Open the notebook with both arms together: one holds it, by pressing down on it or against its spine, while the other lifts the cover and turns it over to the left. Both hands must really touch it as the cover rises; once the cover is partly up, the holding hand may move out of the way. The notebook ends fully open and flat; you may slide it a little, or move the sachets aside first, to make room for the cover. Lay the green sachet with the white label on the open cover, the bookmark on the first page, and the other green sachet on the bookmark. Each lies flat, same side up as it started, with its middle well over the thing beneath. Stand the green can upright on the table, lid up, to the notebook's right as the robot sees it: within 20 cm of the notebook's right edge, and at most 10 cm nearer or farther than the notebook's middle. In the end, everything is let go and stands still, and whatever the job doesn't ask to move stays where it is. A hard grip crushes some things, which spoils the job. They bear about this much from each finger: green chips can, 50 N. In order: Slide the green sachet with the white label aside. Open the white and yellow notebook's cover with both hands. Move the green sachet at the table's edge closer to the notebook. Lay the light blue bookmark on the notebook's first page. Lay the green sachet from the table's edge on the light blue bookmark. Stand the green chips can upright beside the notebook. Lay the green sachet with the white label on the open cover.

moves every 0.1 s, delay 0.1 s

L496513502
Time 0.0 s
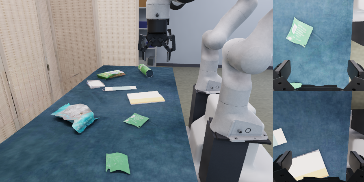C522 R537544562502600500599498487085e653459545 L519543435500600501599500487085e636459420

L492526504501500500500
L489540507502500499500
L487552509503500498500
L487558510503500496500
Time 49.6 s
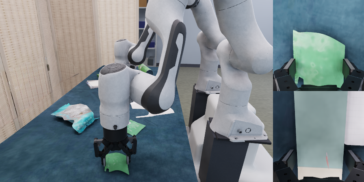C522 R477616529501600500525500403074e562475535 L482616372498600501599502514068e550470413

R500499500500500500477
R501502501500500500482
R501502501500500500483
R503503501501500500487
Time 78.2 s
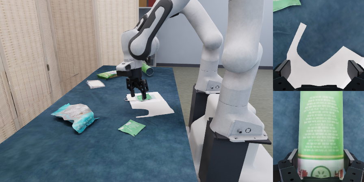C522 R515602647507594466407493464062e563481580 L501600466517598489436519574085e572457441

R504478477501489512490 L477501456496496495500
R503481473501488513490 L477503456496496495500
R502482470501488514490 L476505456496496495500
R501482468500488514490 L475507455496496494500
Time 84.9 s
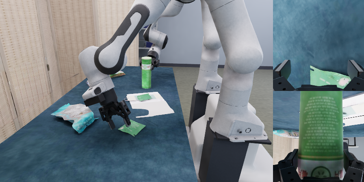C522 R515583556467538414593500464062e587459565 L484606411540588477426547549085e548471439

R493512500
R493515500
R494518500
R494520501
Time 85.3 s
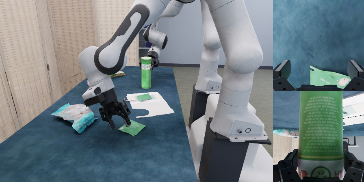C522 R515583555467537413593500464062e586459565 L484606411540588477426547549085e548471439

R500500500500500500490
hold
hold
hold
R500500500500500500523
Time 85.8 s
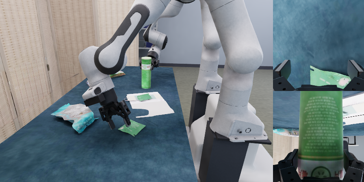C522 R515583556467537413593500464062e586460565 L484606411540588477426547549085e548471439

R500500500500500500523
R500500500500500500523
R500500500500500500514
hold
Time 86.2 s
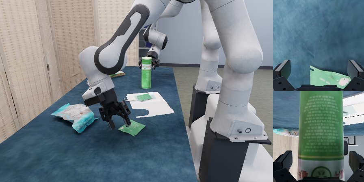C522 R515583555467537413593500464085e586460565 L484606411540588477426547549085e548471439

hold
hold
hold
hold
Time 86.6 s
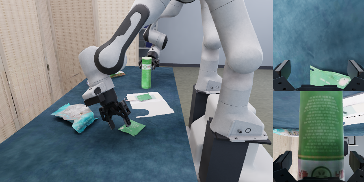C522 R515583556467537413593500464085e586459565 L484606411540588477426547549085e548471439

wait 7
R502498504
R503496508
R507490519
R511484528
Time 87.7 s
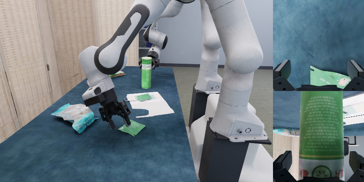C522 R515582557466537413593500463085e586459566 L484606411540588477426547549085e548471439

R516474536
R518465540
R517454536
R515446530
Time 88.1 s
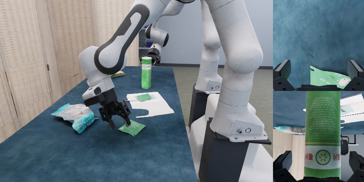C522 R519575567466536413593501464085e591458567 L484606411540588477426547549085e548471439

R512441520
R510440512
R508457506508496500500
R508474503516493503500
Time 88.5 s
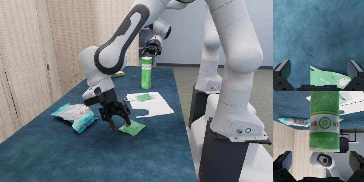C522 R520559573466536413593502464085e602454565 L484606411540588477426547549085e548471439

R508489501522491504500
R505497500525491505500
R504500496526490506500
R504500493527490507500
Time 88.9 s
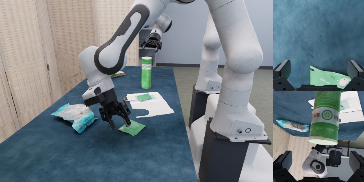C522 R520556574471551419596514474085e611452561 L484606411540588477426547549085e548471439

R504500491526488508500
R504499490526487508500
R503498488524485508500
R502498488524484507500
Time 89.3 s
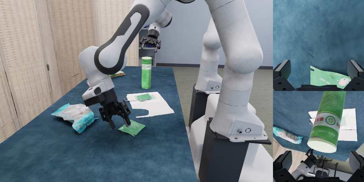C522 R519555572476567430596525491085e619451557 L484606411540588477426547549085e548471439

R501498487523482507500
R499498487523482507500
R498498486523481507500
R497498485523481507500
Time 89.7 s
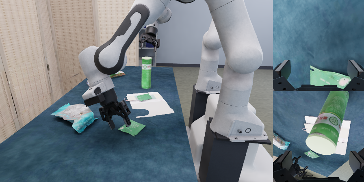C522 R517553567483579440594531514085e624451554 L484606411540588477426547549085e548471439

R497498485523481507500
R497498485523481507500
R498498485523481507500
R498499485523481508500
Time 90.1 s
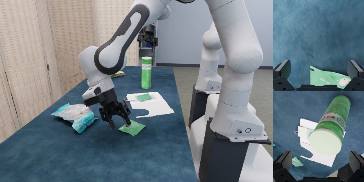C522 R514552561489588454587531538085e626451552 L484606411540588477426547549085e548471439

R499499484522481507500
R499499483521481507500
R499500480519479505500
R499501477518477504500
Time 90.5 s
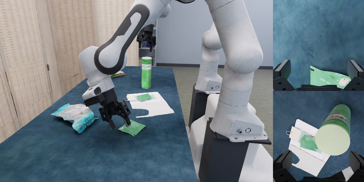C522 R513551554492595469576526560085e628452549 L484606411540588477426547549085e548471439

R499502474517476503500
R498503473516475503500
R497504471516475502500
R496505471516475502500
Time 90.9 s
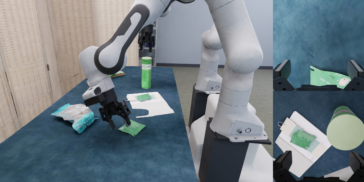C522 R514552544497598481559517579085e628452548 L484606411540588477426547549085e548471439

R494507468516475502500
R491510465515475502500
R489514462514474503500
R487517460513474504500
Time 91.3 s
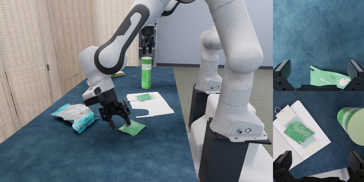C522 R514554532499600494537505593085e627452547 L484606411540588477426547549085e548471439

R486520459511474505500
R486521458510475506500
R487516470507481505500
R487516470507481505500
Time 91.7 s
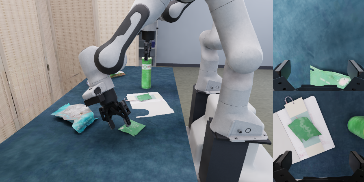C522 R513559518496600503514498599085e623451545 L484606411540588477426547549085e548471439

R487517469507481506500
R487515471506483506500
R488518465506482506500
R488519462507480506500
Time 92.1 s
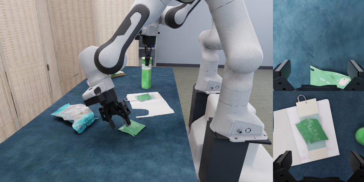C522 R512564509491599507498493600085e619451544 L484606411540588477426547549085e549471439

R488518465506482506500
R488519461506481506500
R487520459506481506500
R487517464505484505500
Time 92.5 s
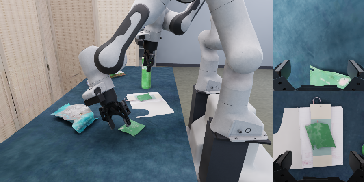C522 R511569499484598511479486597085e613452541 L484606411540588477426547549085e549471439

R487519460505484505500
R487520457505483505500
R488518461504485505500
R489520457505486504500
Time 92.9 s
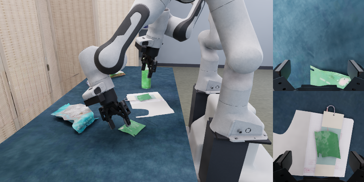C522 R510574489478597513463479590085e606453539 L484606411540588477426547549085e549471439

R488521455506486504500
R487522451506485504500
R488524448507484504500
R489525448507484503500
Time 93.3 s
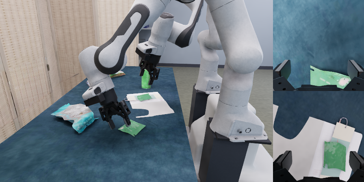C522 R509579477473595516450472582085e597455535 L484606411540588477426547549085e549471439

R489523452507485503500
R489523452508485503500
R488524452508484504500
R489521455507486504500
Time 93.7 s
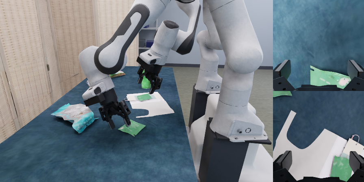C522 R508586465467593519437464569085e587460529 L484606411540588477426547549085e549471439

R489525455506488503500
R489527457506489503500e462529478
R488527460505491503500e465529479
R489528464503493502500
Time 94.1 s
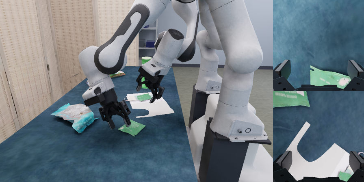C522 R507593454463590522430458557085e579466523 L484606411540588477426547549085e549471439

R490526468501495501500
R491522473501497502500
R492517477500498502500
R493512480500498503500
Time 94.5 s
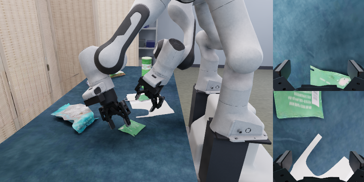C522 R506600448463590522427457553085e573472519 L484606411540588477426547549085e549471439

R493509483500498503500
R493507485500499503500
R493507486
R493507486499499503500
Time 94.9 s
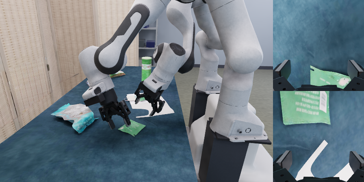C522 R506603445463590522426457551085e570475517 L484606411540588477426547549085e549471439

R493508486499499503500
R493507488
R494504490
R494502491
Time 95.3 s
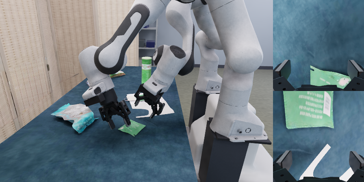C522 R506605444462590522425456550085e569477515 L484606411540588477426547549085e549471439

R494500492
R494499493
R494499493
R495500493
R495500493
R495500493
R495500493
R495500493
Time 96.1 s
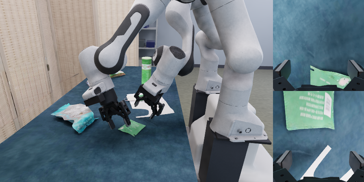C522 R505605443462590522426456550085e569477515 L484606411540588477426547549085e549471439

R496500494
R498501495
R499500497
hold
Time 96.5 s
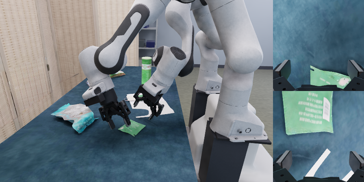C522 R505605442460589521426455551085e569478515 L484606411540588477426547549085e549471439

hold
hold
R499500498500500500484 L501501501500500500484
R499501497500500500484 L502502502500500500484
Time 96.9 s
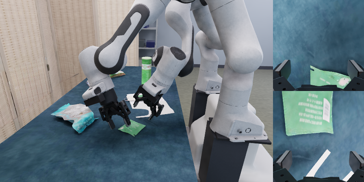C522 R504605442460589521427455551084e569478514 L484606411540588477426547549083e549471439

R499502496500500500468 L503503503500500500469
R499503496500500500482 L503504504500500500483
R498504496500500500468 L502504505500500500468
R498504496500500500483 L502505505500500500483
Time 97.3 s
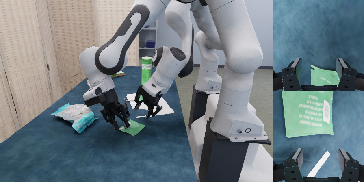C522 R504606441460589521427455551051e568479514 L485607411541588476427547549050e549471439

R498504496500500500468 L501505505500500501469
R498504496500500500483 L501506505500500501483
R498507496500500500471 L501509505500499501472
R497509496500500500486 L501513505500499501486
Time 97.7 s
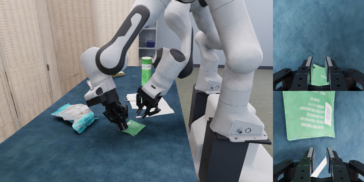C522 R503607440460589521427455551019e567480513 L486607412541588476427548549017e549471440

R497508497500500500487 L499512504500499501489
R497509498500500500492 L498514504500499502494
R498509498500500500494 L497516503500499502494
R498509498500500500494 L496518503500499502495
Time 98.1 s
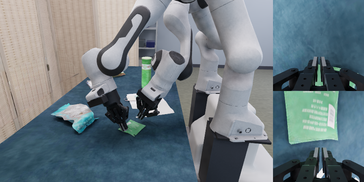C522 R503609439460589522426455551002e566482512 L487608413541588477427547550001e549471440

R498507498 L496517503
R498507498 L495517502
R498506499 L495518501
R499506499 L494518501
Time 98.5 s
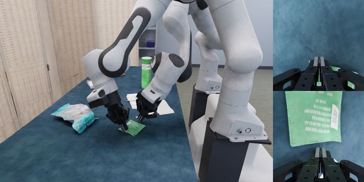C522 R503612439460589522426455551002e565484512 L488610414541588478427547550001e548471440

R499505499 L494518500
R499504499 L494516500
R499502499 L494515500
R499502499 L494513500
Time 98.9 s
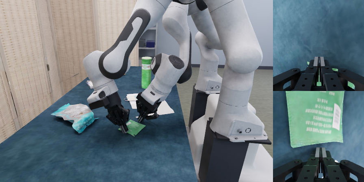C522 R503612439460589522427455550002e565484511 L488611414541588477427547549001e548472441

R499502499 L494513501
R499502499 L494512501
R499502499 L494512501
R499502499 L494512500
R499502499 L494512500
R499502499 L494512500
R499502499 L494512500
R499502499 L495509500
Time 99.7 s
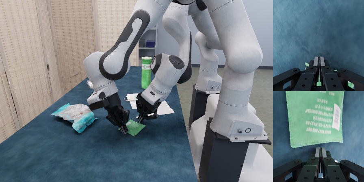C522 R503612439460589522427454550002e565484511 L487613414540589477427546550001e547473441

R499502499 L495505499
R499502499 L495501499
R499502499 L494501499
R499502499 L495500501
R499502499 L495500501
R499502499 L495501501
R499502499 L495500501
R499502499 L495500501
L495500501
L495500501
L495500501
R497502495 L503500510
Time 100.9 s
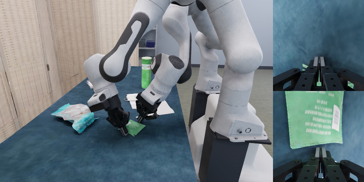C522 R503612439460589522427455551002e565484511 L487614414540589477426546549001e546473441

R496502495 L506500510
R496502494 L508500510
R497502495 L508500510
R497502495 L509500511
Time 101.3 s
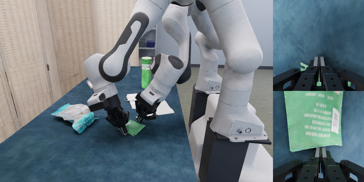C522 R502612438460589521427455551002e565485511 L487614415540589477425546548001e546473441

R498502496e498504498 L509500511
R498502495 L509500511
R498502495e498505498 L509500512
R497502494 L510500512
R497502495 L510500512
R497502495 L510500512
R497502495 L510500512
R497502495 L510500512
R497502495 L510500513
R497502495 L510500513
R497502495 L510500513
R497502495 L510500512
R497502495 L510500512
R497502495 L510500513
R497502495 L510500512
R497502495 L510500513
R497502495 L510500512
R497498495 L510496512
R497494495 L510492513
R497487495 L511485513
R497480495 L511479513
R499474497 L513472516
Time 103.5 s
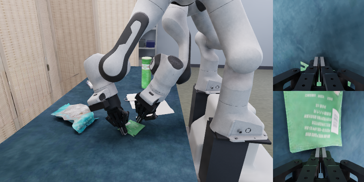C522 R501612438459589522427454551002e565485511 L486614415540589477425546548001e547473441

R502468499 L516466518
R510469510 L523468528
R518473521499498497499 L531473538500502497499
R527478532499498497499 L539479549500502497499
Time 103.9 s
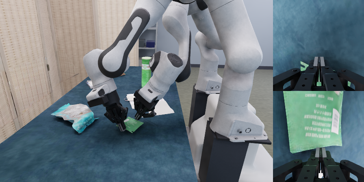C522 R500608441458588524429452551002e566482512 L485609418539590478424544548001e549471442

R532482538498498497499 L544484555500502497499
R534484541497498497499 L547486556500502497499
R534484541496498498499 L547486556500502497499
R533483540496498499499 L545486554
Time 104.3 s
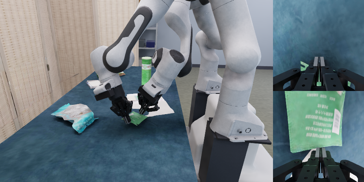C522 R507608454461589525427454551002e570475518 L492609432539589476425546548001e553469444

R531483540497498500499 L544485554
R530482540497498501499 L543486553
R529483540498498502499 L542486553
R528483539498498502499 L542487553
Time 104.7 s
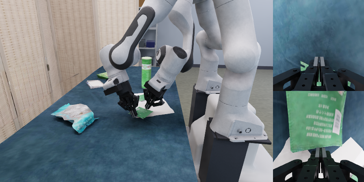C522 R514608467462590524426456551002e575468524 L499608445540588474426547548002e557467447

R525483537498498502499 L540487550
R520483527498498502499 L534487540
R516485522497497502499 L531489534503499499499
R513487517497497503499 L528491529503499499499
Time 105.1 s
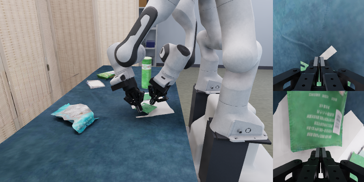C522 R520608478463590524426456551002e580464528 L505608456540588474427547549001e560466449

R511488512497498503499 L526492524
R509492509498499502499 L525495521
R506494506498499502499 L523498518
R504496504498498502499 L521499516
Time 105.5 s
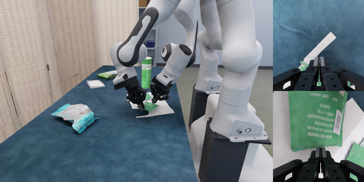C522 R523609482462590523426455551002e582462529 L507609460540588475427547549001e561466450

R502497501498498502499 L519502514
R501499499 L518503512
R500500497 L517505511
R499502495 L516507510
